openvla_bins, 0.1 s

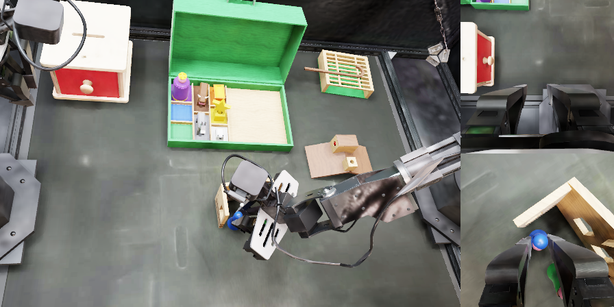R 15 119 716, -61 19 77, 40 -76 51, 17. L -287 -89 560, 19 44 88, 10 88 -46, 25. Camera 700, 19 -47 -86

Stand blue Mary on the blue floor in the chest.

129 124 121 128 127 128 28 128 128 128 128 128 128 114
